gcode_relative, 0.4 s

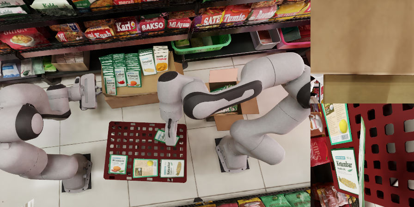R 65 -91 416, -63 -4 -77, 76 -24 -61, 3. L 380 246 230, 1 -100 3, 100 1 -1, 0. Camera -33 -3 1273, 28 -3 -96, -12 -99 0

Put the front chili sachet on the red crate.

T1 G91 G1 X-25.2 Y-15.1 Z-18.5 A0.2 B1.0 C5.4 S0.0
